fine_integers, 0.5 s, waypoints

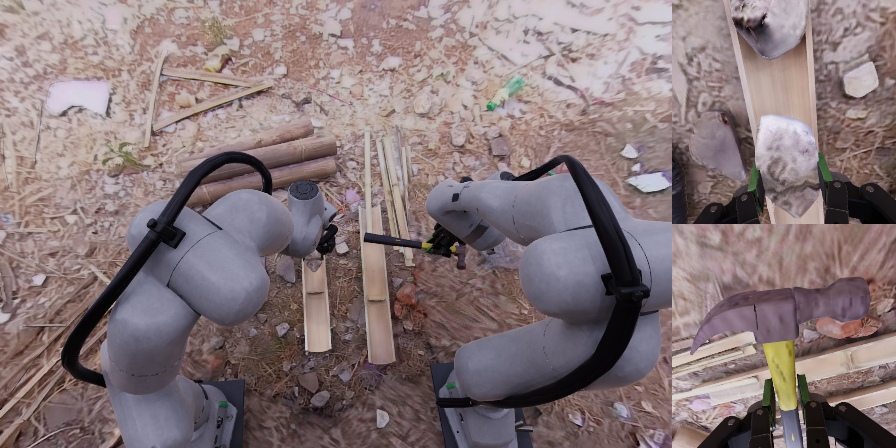R 379 -295 161, 9 33 -94, -97 26 0, 25. L 416 45 80, 0 0 -100, 0 -100 0, 50. Camera -157 2 1194, 52 -3 -85, -7 -100 -1
37947,-29539,16112,-17385,22584,3070,2532,41564,4517,7989,-31397,-77,17,5012

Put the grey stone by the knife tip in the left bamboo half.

37945,-29509,16119,-17384,22573,3080,3,41605,4429,4428,-31405,-92,7,1578
